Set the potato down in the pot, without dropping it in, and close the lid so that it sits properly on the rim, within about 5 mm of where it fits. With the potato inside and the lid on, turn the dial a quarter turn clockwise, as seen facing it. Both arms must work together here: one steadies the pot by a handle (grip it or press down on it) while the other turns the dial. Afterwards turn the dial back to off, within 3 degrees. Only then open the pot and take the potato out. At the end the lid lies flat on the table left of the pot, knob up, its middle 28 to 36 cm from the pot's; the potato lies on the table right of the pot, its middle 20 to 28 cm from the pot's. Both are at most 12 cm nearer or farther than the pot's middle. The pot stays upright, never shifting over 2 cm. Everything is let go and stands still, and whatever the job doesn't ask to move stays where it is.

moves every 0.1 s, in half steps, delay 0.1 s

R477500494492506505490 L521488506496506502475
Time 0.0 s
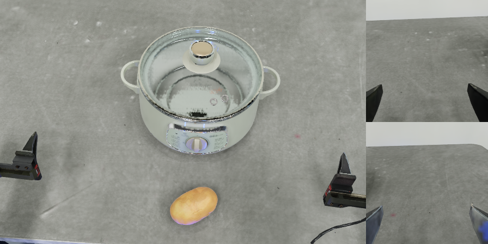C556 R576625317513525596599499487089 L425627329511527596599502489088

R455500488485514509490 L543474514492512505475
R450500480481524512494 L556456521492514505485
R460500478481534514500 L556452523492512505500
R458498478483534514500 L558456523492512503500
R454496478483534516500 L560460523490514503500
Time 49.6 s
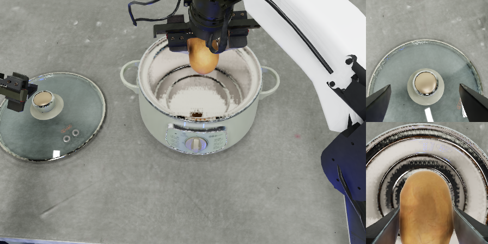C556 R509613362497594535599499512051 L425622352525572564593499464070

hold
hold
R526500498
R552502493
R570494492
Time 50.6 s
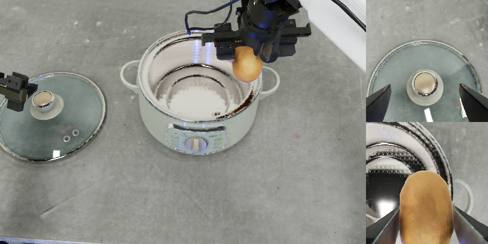C556 R529615359499594534600498510051 L425622352526572564593499463070

R570492492504496504490
R569492490504496504490
R567492490504496504490
R567492490
R565500490
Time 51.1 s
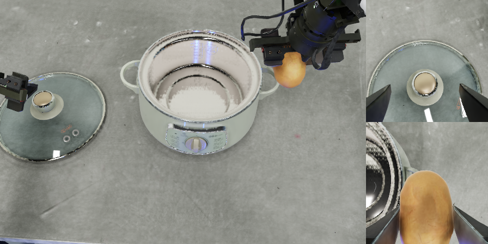C556 R547615356498594534600499509051 L425622352526572564593499463070

R565506490
R558522493504496502490
R554532495504496502490
R546542498504494504490
R542544498504496504490
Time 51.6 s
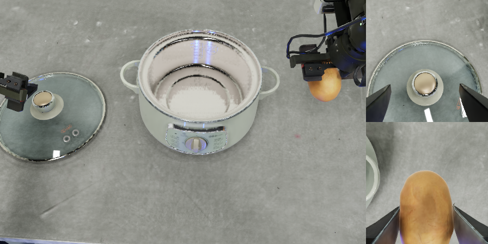C556 R563622353499594533600498509051 L425622352526572564593499463070

R528550501506496503490
R518554504506496503490
R505554508506496503490
R499554510506496503490
R495556509506496503490
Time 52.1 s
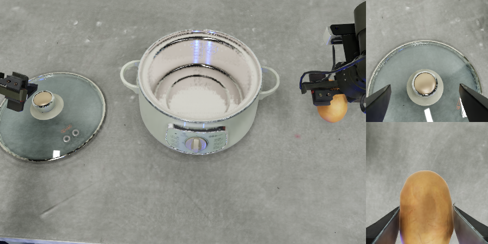C556 R570636351498594533600498510051 L425622352526572564593499463070

R495550509506498503490
R495528509506498503490
R497522510504498504490
R497522508
R496526504
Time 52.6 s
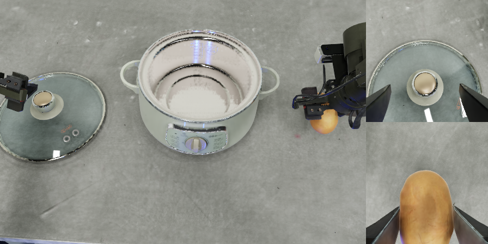C556 R570646352498594535599498510051 L425622352526572564593499463070

R494514505
R495510507
R495510507
R494514505
R494512505
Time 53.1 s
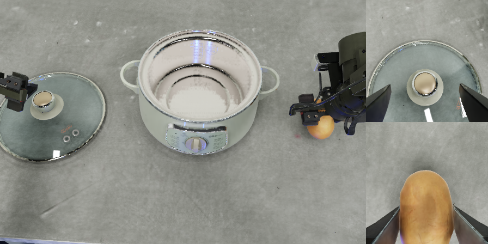C556 R570651352498594534599498510051 L425622352526572564593499463070

R494512505
R494510505
R494504505
R494498505
R494500503
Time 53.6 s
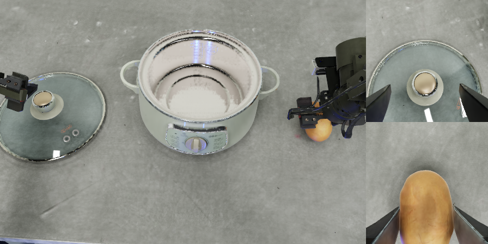C556 R570653352498594535599498510051 L425622352526572564593499463070

R496498502
R496498502
R496500500
hold
R498498500502498500530
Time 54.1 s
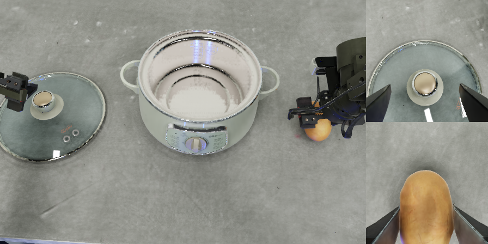C556 R570653352497593535599499511051 L425622352526572564593499463070

R498498500500500500530
R498498500500500500526
R500498500500500500507
hold
hold
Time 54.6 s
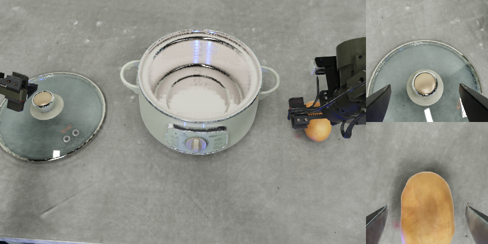C556 R569653353496593536599500511080 L425622352526572564593499463070

hold
R501472494
R501444492
R503412490
R503400486
R502410482
R502424482
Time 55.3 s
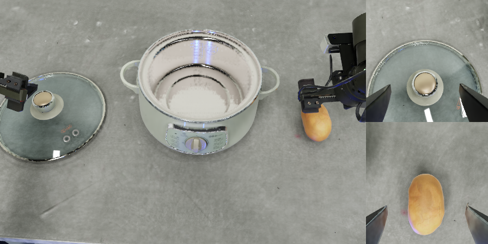C556 R569636351496593537599499511080 L425622352526572564593499463070

R501462484
R501486490
R502502496
hold
hold
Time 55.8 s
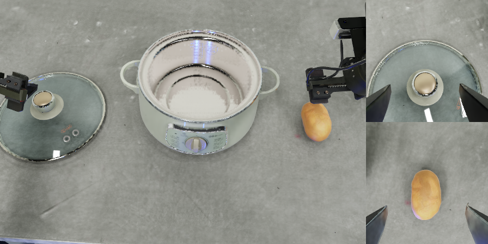C556 R569629349496593536599500511080 L425622352526572564593499463070

hold
hold
hold
hold
hold
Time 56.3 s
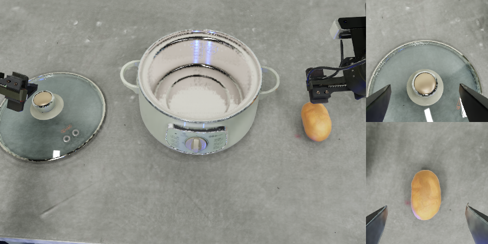C556 R569629349496593536599500511080 L425622352526572564593499463070

hold
hold
hold
hold
hold
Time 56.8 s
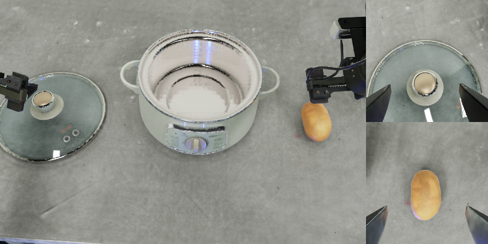C556 R569629349496593536599500511080 L425622352526572564593499463070

done
